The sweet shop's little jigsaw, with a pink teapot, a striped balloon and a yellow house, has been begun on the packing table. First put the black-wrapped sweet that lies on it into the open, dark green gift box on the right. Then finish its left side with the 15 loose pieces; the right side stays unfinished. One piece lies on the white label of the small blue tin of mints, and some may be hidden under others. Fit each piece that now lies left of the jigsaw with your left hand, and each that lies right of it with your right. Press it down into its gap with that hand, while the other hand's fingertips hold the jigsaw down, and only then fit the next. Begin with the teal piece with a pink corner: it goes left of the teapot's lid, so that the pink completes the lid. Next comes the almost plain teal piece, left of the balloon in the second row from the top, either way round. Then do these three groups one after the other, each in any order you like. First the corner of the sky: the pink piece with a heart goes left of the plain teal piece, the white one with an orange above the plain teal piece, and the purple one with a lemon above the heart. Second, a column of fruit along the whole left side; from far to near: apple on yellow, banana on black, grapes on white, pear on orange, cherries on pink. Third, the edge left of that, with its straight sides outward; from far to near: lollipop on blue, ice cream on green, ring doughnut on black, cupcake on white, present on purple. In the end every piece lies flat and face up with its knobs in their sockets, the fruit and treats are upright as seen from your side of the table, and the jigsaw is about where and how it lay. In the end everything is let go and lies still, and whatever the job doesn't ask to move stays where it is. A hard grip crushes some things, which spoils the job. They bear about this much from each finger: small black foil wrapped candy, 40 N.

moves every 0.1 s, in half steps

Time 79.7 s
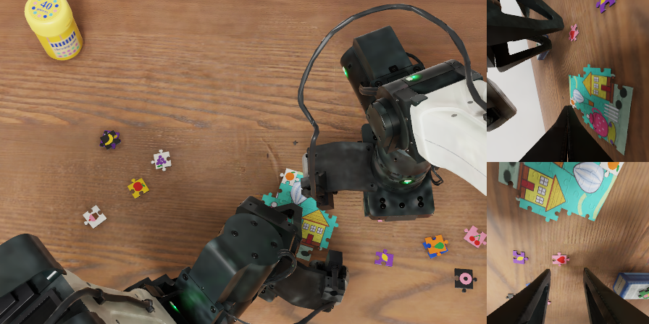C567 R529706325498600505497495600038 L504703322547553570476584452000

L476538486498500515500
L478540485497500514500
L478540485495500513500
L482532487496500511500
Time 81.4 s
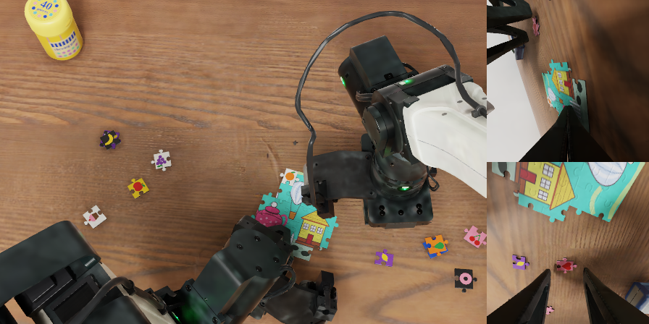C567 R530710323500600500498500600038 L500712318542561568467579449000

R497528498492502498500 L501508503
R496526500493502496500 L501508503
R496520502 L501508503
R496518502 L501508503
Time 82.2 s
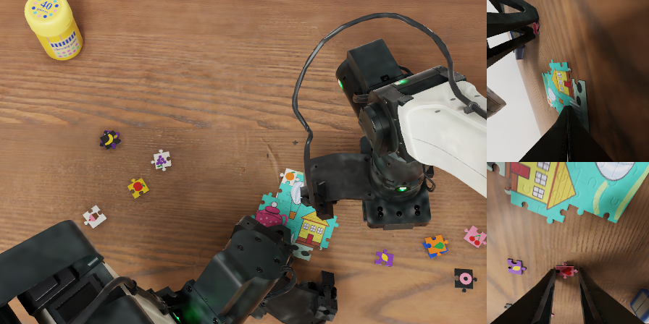C567 R530712323502600498498502600025 L501712319542560568467580450000

R499508502497502501490 L500508500
R497508501497502501494 L500508500
R498508499497500501494 L500508500
R498508496497500501494 L500508500
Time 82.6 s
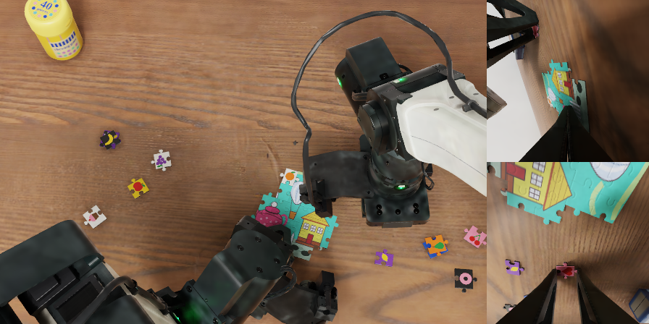C567 R530712324502600498499502600023 L501712319542560568467580450000

R498508496497500501504 L500508500
R499508497 L500508500
R499508497 L500508500
R499508497 L500508500
R497496501502500501500 L496516495494500503500
R497486505503500502500 L490524490492500507500
R497476510508500502500 L485532482491502508500
R495466513511500504500 L481540478487502511500
R483452518511504504500 L476548473486504513500
R471436523509508505500 L472554468482504515500
R430438534510520506500 L472554468482504515500
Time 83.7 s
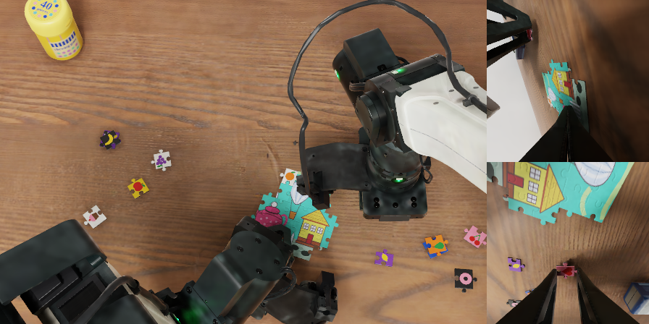C567 R528709326501600499502501600023 L501712319542560568467580450000

R392452537510528506500 L473550471485504514500
R369474532504538505500 L474550469485504514500
R371494521496544502500 L472552468485504514500
R388500519497546501500 L471550470482504515500
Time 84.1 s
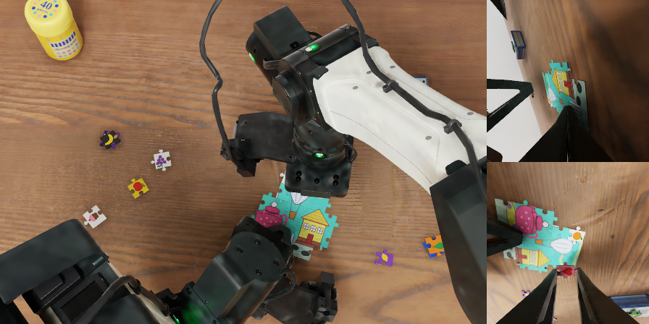C567 R508706331501600500517500599023 L501712319542559569467580450000

R401498520501544503500 L473550471482504515500
R434506511502532504500 L474550469482504515500
R461516503501522503500 L474550469482504515500
R482514499499512502500 L474550469482504515500
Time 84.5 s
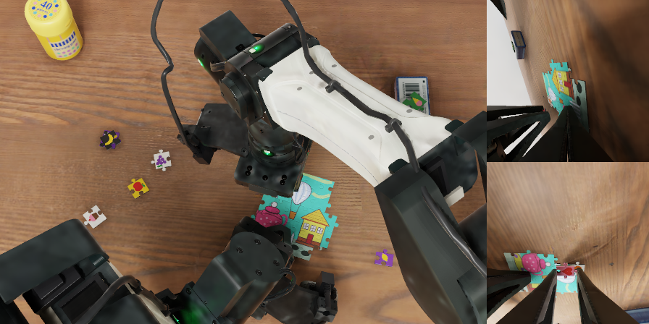C567 R499709333502600499532501595023 L501712319542559569467580450000

R487508499 L474550469482504515500
R487502499501502503500 L473550471482504515500
R488500498 L473550471482504515500
R490502497 L474550469482504515500
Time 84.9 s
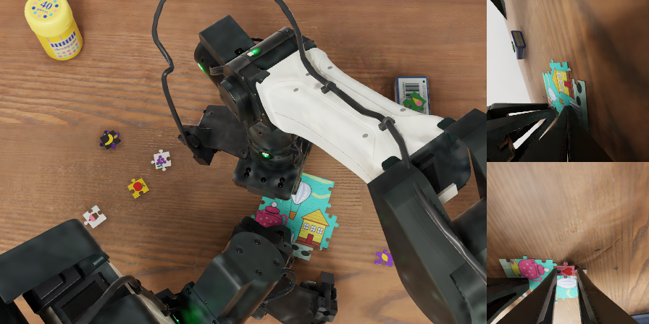C567 R499711333502600498535501594023 L501712319542559569467580450000

R490502497500498500500 L474550469482504515500
R491500495 L474550469482504515500
R491500495 L474550469482504515500
R488494498 L473550471482504515500
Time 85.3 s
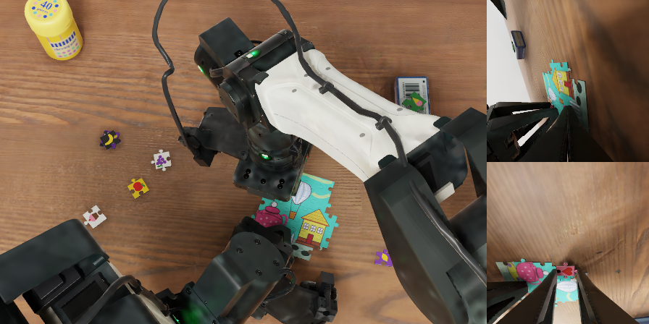C567 R499712333502600498535501594023 L501712319542559569467580450000

R488492498 L473550471482504515500
R488492498 L474550469482504515500
R489492499 L474550469482504515500
R494492503 L474550469482504515500
R498494503 L474550469482504515500
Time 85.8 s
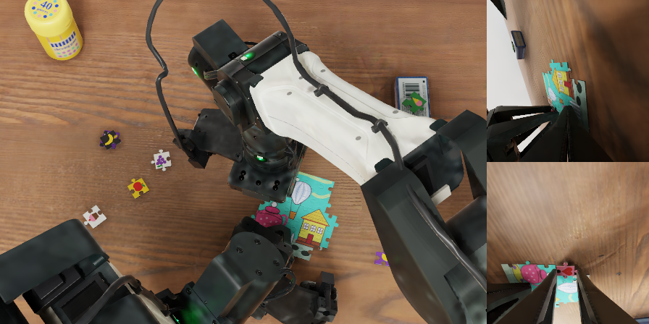C567 R497712332502600498534501594023 L501712319542559569467580450000

R499496502 L474550469482504515500
L473550471482504515500
L473550471482504515500
L474550469482504515500
L474550469482504515500
L474550469482504515500
L474550469482504515500
L473550471482504515500
R501498498500494500500 L473550471482504515500
R502498497498488499500 L474550469482504515500
R502498497498490499500 L474550469482504515500
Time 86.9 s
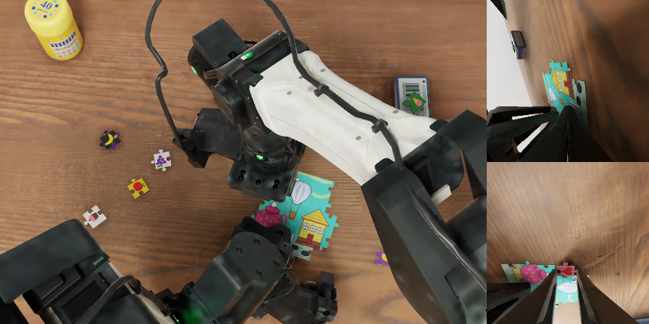C567 R497711333502600498532501595023 L501712319542559569467580450000

R502498497498490499500 L474550469482504515500
R501498498500494500500 L473550471482504515500
L474550469482504515500
L474550469482504515500
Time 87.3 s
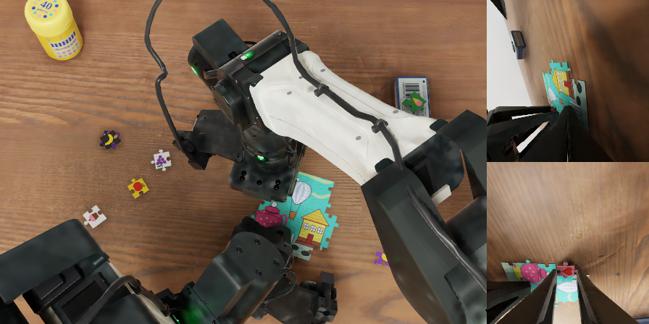C567 R497711332502600498531501595023 L501712319542559569467580450000

L473550471482504515500
L473550471482504515500
L474550469482504515500
R501498498500498500514 L474550469482504515500
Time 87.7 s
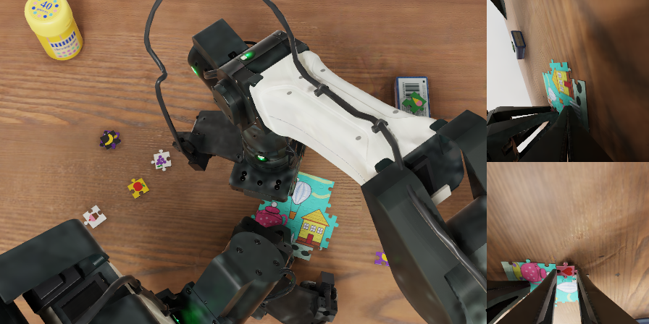C567 R497711332502600498530501596025 L501712319542559569467580450000

R501498498500498500512 L474550469482504515500
R499498497500500500507 L474550469482504515500
L473550471482504515500
L473550471482504515500
L474550469482504515500
R499490502 L474550469482504515500
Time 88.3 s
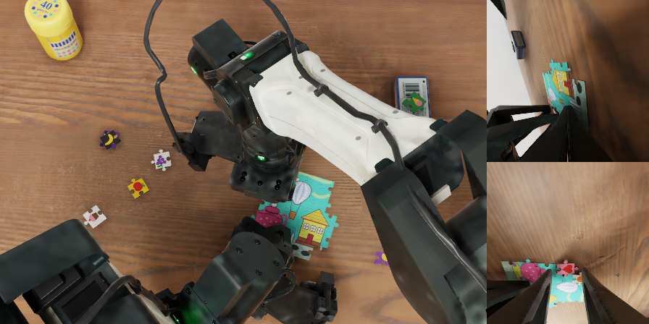C567 R498711332502600498529501596035 L501712319542559569467580450000

R498482503502500504500 L474550469482504515500
R496478507504500505500 L473550471482504515500
R493474508506500506500 L473550471482504515500
R488476516511502509500 L474550469482504515500
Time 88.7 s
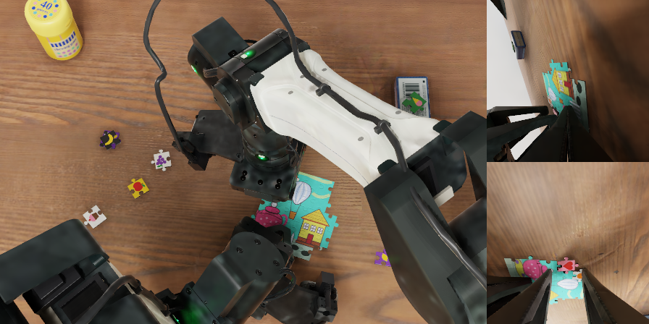C567 R497710332501600499529501596035 L501712319542559569467580450000

R482482524516502512500 L474550469482504515500
R488488516511502509500 L474550469482504515500
R498494503 L474550469482504515500
L473550471482504515500
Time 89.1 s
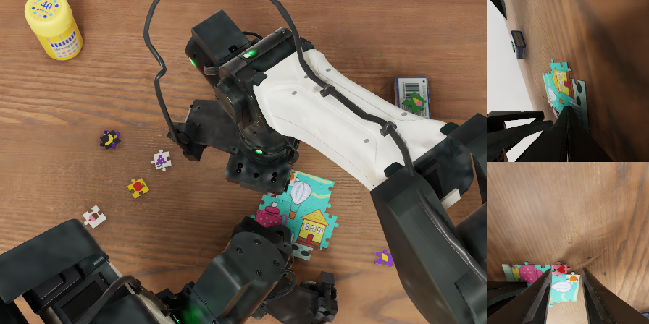C567 R495709335498600504529497596035 L501712319542559569467580450000

L473550471482504515500
L474550469482504515500
L474550469482504515500
R500496500 L474550469482504515500
R499494502 L473550471482504515500
R499496502 L473550471482504515500
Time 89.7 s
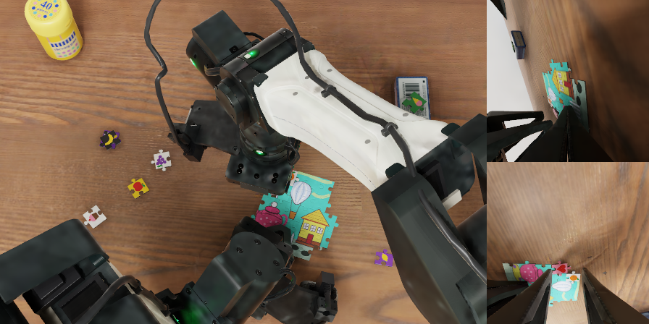C567 R496708335497600505529496596035 L501712319542559569467580450000

L474550469482504515500
L474550469482504515500
L474550469482504515500
L474550469482504515500
R500502500502500501465 L474550469482504515500
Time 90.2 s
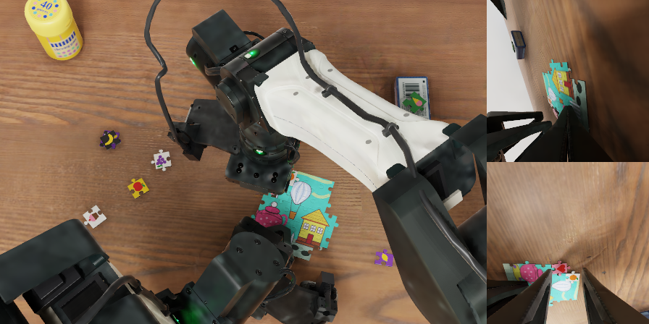C567 R495708335497600505529496596023 L501712319542559569467580450000

R497504501502500504465 L473550471482504515500
R500506500502500501489 L473550471482504515500
R501508498 L474550469482504515500
R502512497498500499500 L474550469482504515500
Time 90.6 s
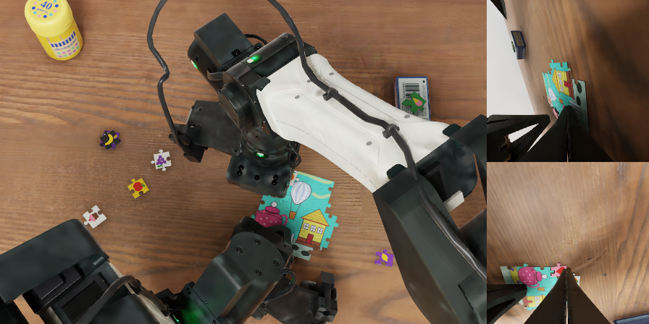C567 R495709335496600506529495595000 L501712319542559569467580450000

R502514497497500498500 L474550469482504515500
R502516497 L474550469482504515500
R502520497495500497500 L473550471482504515500
R503524495495498497500 L473550471482504515500
R503526495493498496500 L474550469482504515500
R504526493493498496500 L474550469482504515500
R503526495493500496500 L474550469482504515500
R503526495493500496500 L474550469482504515500
R503526495495498497500 L473550471482504515500
R502526497495498497500 L473550471482504515500
R504526493493498496500 L474550469482504515500
R503526495493500496500 L474550469482504515500
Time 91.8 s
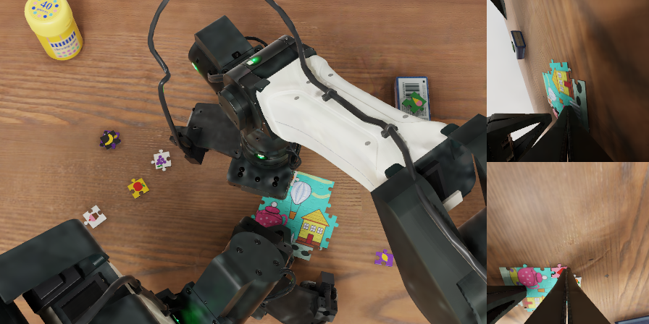C567 R496711335497600505529496595000 L501712319542559569467580450000

R502522497 L474550469482504515500
R500512500 L473550471482504515500
R499506502 L474550469482504515500
R499504502 L474550469482504515500
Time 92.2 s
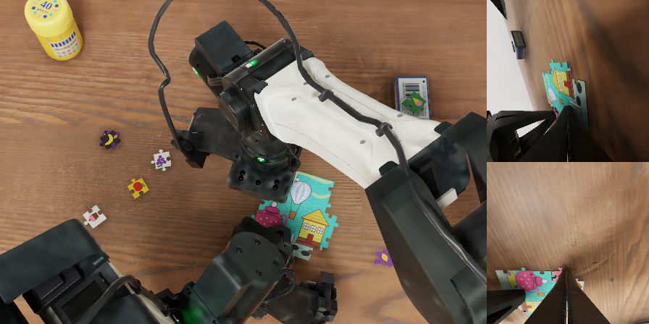C567 R496712334498600504529497596000 L501712319542559569467580450000

R499506502 L473550471482504515500
R499504502 L473550471482504515500
R500504500 L474550469482504515500
R500504500 L474550469482504515500
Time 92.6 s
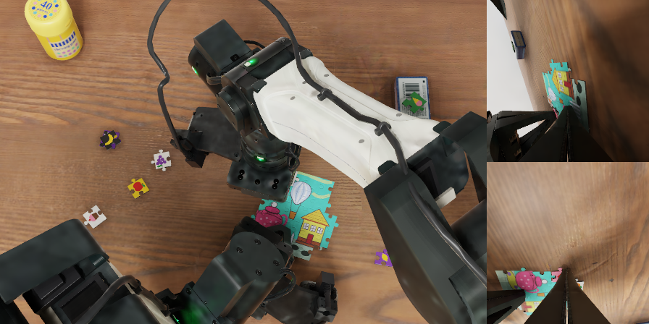C567 R496712334498600503529497596000 L501712319542559569467580450000

R502502492496500500500 L474550469482504515500
R503500486493500501500 L474550469482504515500
R500496484492500502500 L473550471482504515500
R501492482492500502500 L473550471482504515500
R500490488494500503500 L474550469482504515500
R498486492 L474550469482504515500
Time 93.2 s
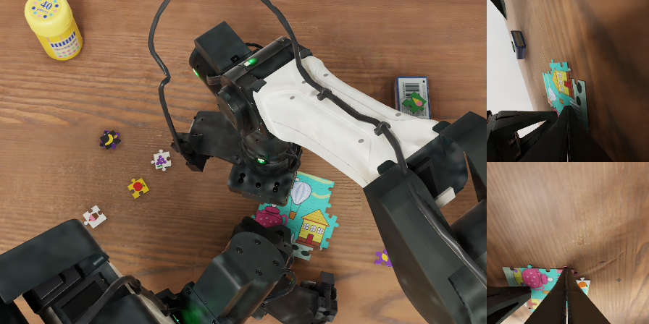C567 R496712332498600500529501596000 L501712319542559569467580450000

R498484499501500503500 L474550469482504515500
R496480502 L474550469482504515500
R498478503 L473550471482504515500
R497476505505500503500 L473550471482504515500
R496474507507500504500 L474550469482504515500
R496470507507500504500 L474550469482504515500
R496468507507500504500 L474550469482504515500
R495464509509500505500 L473550471482504515500
R501464507507500504500 L473550471482504515500
R507464504508500502500 L474550469482504515500
R506464506508500502500 L474550469482504515500
R506466506508500502500 L474550469482504515500
R506464506508500502500 L474550469482504515500
R506464506508500502500 L473550471482504515500
R506464506508500502500 L473550471482504515500
R504464505508500502500 L474550469482504515500
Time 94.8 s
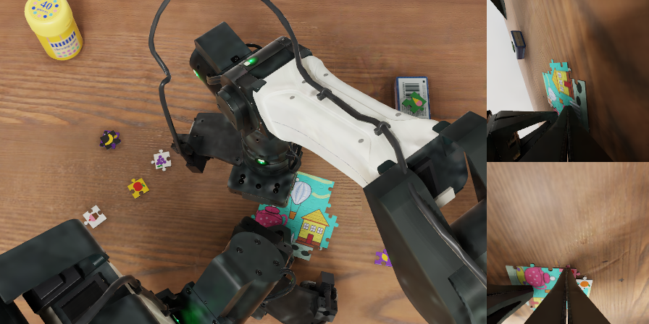C567 R496712332497600499529502596000 L501712319542559569467580450000

R504466505508500502500 L474550469482504515500
R504472505506500501500 L474550469482504515500
R503486502 L474550469482504515500
R504500498 L473550471482504515500
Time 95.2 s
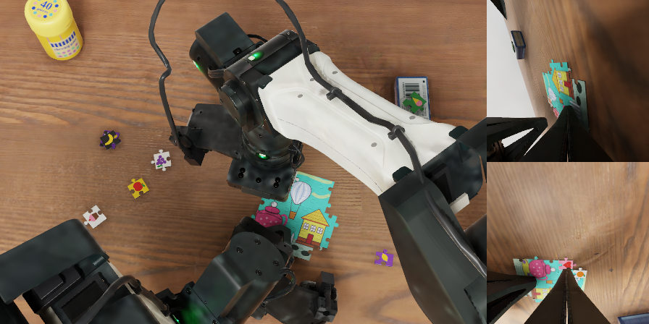C567 R496707332495600502529500596000 L501712319542559569467580450000

R504504498 L473550471482504515500
R504502498 L474550469482504515500
L474550469482504515500
L474550469482504515500
L474550469482504515500
L473550471482504515500
R495508504503500502500 L473550471482504515500
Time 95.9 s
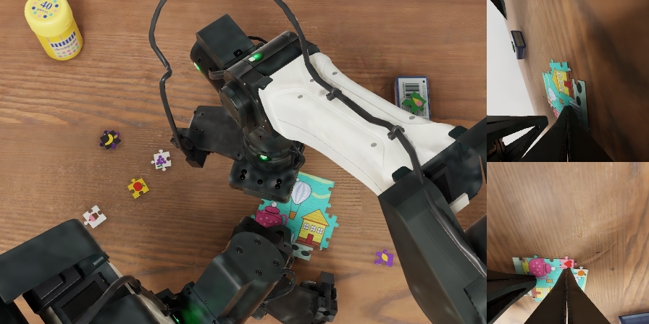C567 R496708332496600501529500596000 L501712319542559569467580450000

R492516509504500505500 L474550469482504515500
R494522506 L474550469482504515500
R496522502499500502500 L474550469482504515500
R499522497497500498500 L473550471482504515500
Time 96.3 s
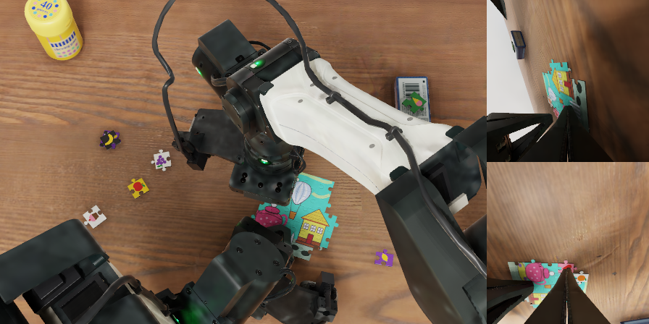C567 R496710332496600503529499596000 L501712319542559569467580450000

R499524497 L473550471482504515500
R501528498495500497500 L474550469482504515500
R502530497495502497500 L474550469482504515500
R502530497495500497500 L474550469482504515500
R500532496495500497500 L473550471482504515500
R508546486490500494500 L473550471482504515500
R515562478485502489500 L474550469482504515500
R524584465478502485500 L474550469482504515500
R532598456476502482500 L474550469482504515500
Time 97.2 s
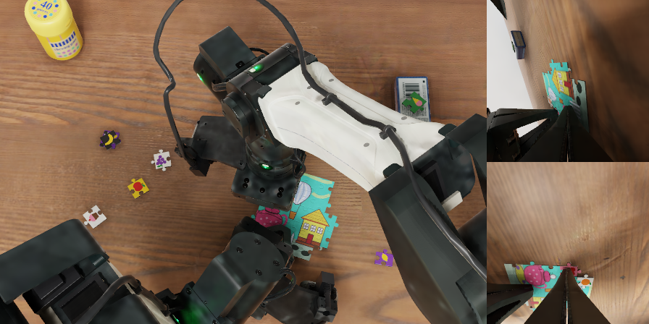C567 R497712331497600501529500596000 L501712319542559569467580450000

R528584463478502485500 L474550469482504515500
R528584463478502485500 L474550469482504515500
R526584462478500485500 L473550471482504515500
R526584462478500485500 L473550471482504515500
R526584462478500485500 L474550469482504515500
R526584462478500485500 L474550469482504515500
R526584462478500485500 L474550469482504515500
R526584462478500485500 L473550471482504515500
R511526485493500496500 L473550471482504515500
R496470507507500504500 L474550469482504515500
R495464509507500504500 L474550469482504515500
R491460511508500507500 L474550469482504515500
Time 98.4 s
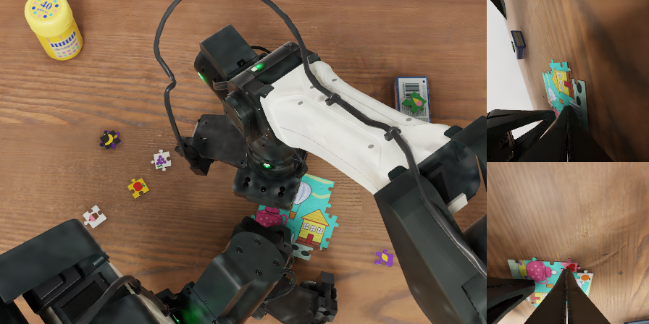C567 R497710331497600502529500596000 L501712319542559569467580450000

R500454509508512507500 L474550469482504515500
R508450502504522505500 L473550471482504515500
R532460484502554505500 L473550471482504515500
R555476471499582506500 L474550469482504515500
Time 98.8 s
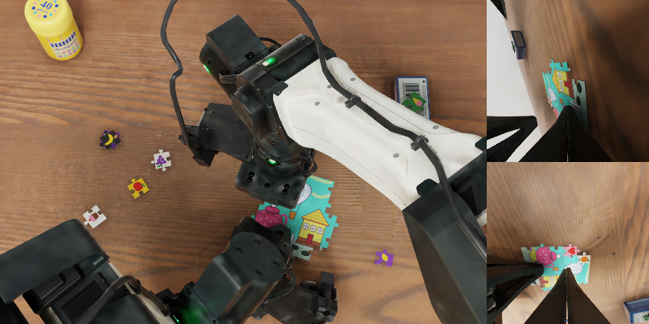C567 R500703328496600503540499591000 L501712319542559569467580450000

R570490461497604505535 L474550469482504515500
R571496464497614505535 L474550469482504515500
R570498461497618505519 L474550469482504515500
R569498463498620508500 L473550471482504515500
